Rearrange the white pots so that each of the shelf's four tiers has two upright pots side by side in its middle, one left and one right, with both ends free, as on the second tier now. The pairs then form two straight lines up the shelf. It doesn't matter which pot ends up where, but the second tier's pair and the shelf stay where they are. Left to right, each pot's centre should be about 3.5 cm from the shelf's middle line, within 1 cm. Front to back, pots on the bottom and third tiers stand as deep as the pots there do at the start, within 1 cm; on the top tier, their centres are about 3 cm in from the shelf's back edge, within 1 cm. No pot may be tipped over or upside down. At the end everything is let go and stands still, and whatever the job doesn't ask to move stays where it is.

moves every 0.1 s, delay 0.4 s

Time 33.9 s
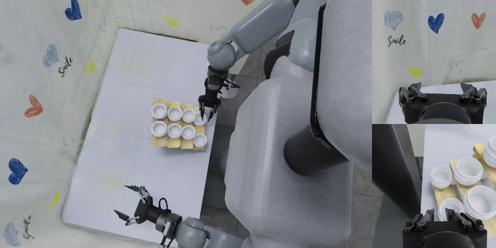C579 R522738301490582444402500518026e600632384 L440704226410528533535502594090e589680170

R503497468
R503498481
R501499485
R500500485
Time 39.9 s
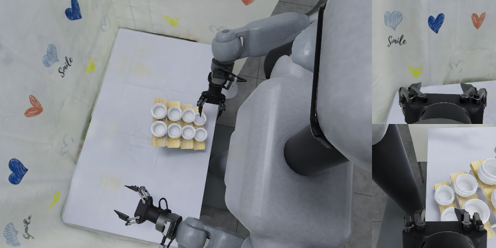C579 R524723300490582443402500518073e620649364 L440704226410528533535502594090e589680170

R501498507e499484508
R501498507e498482510
R503500508
R501500505
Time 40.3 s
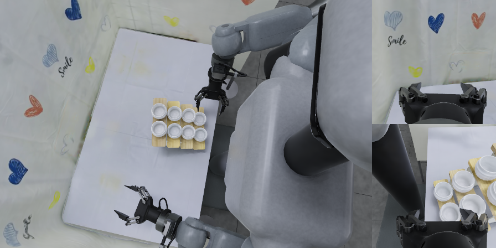C579 R524722304491582444401500517089e619643367 L440704226410528533535502594090e589680170

R500500502
hold
hold
hold
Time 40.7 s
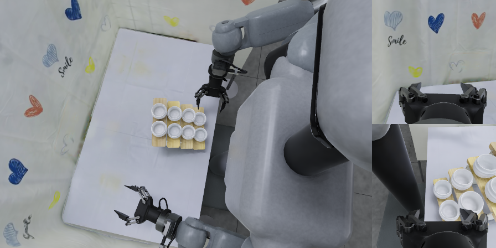C579 R524721307491582444401500517089e619640369 L440704226410528533535502594090e589680170

hold
hold
hold
hold
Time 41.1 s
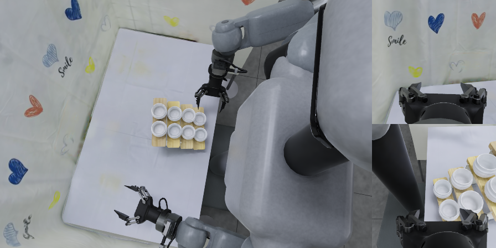C579 R524721307491582444401500517089e619639369 L440704226410528533535502594090e589680170

hold
hold
hold
hold
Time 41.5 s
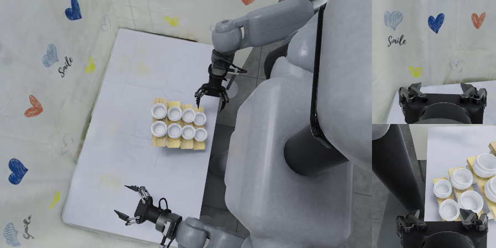C579 R524721307491582444401500517089e619639369 L440704226410528533535502594090e589680170

hold
hold
hold
hold
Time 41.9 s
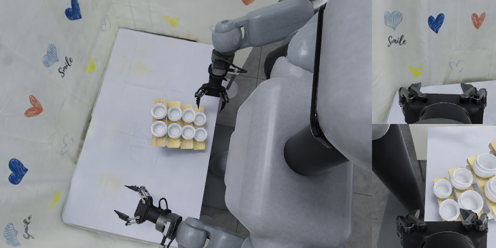C579 R524721307491582444401501517089e619639369 L440704226410528533535502594090e589680170

done
